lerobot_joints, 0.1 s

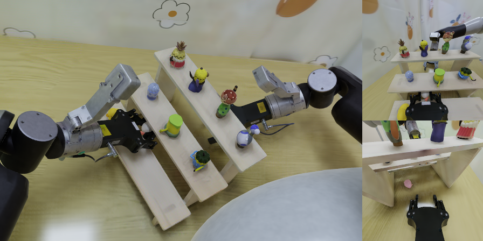R joints 35 36 -49 -61 23 -11 70, 413 -85 34, -8 87 -48, 100 9 1, 51. L joints 2 32 16 -102 -10 17 -49, 386 73 80, 38 -81 -45, -91 -42 0, 26. Camera 4 202 701, 52 -26 -81, -15 -96 22
{"right_j1.pos": 35.3, "right_j2.pos": 36.2, "right_j3.pos": -48.6, "right_j4.pos": -61.5, "right_j5.pos": 22.9, "right_j6.pos": -11.0, "right_j7.pos": 70.4, "right_grip.pos": 74, "left_j1.pos": 2.1, "left_j2.pos": 32.0, "left_j3.pos": 15.9, "left_j4.pos": -101.9, "left_j5.pos": -9.6, "left_j6.pos": 17.4, "left_j7.pos": -49.1, "left_grip.pos": 38}

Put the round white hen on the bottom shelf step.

{"right_j1.pos": 35.3, "right_j2.pos": 36.2, "right_j3.pos": -48.6, "right_j4.pos": -61.5, "right_j5.pos": 22.9, "right_j6.pos": -11.0, "right_j7.pos": 70.4, "right_grip.pos": 74, "left_j1.pos": 2.7, "left_j2.pos": 35.5, "left_j3.pos": 15.7, "left_j4.pos": -107.6, "left_j5.pos": -7.9, "left_j6.pos": 25.9, "left_j7.pos": -49.1, "left_grip.pos": 0}
